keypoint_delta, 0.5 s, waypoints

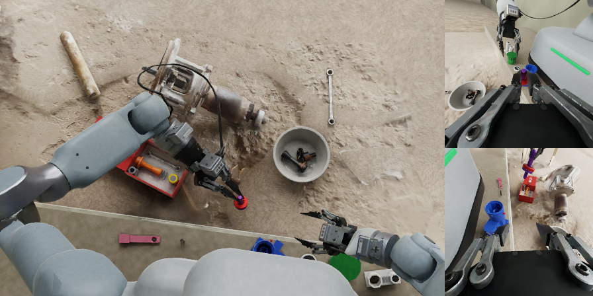R 194 1280 74, -70 66 26, 24 -13 96, 61. L 40 1217 138, 71 39 -59, -58 -16 -80, 12. Camera 1551, 0 98 21, 100 0 0

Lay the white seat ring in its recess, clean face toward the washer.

R524545458601553427547569441 L548499446451553501446542474
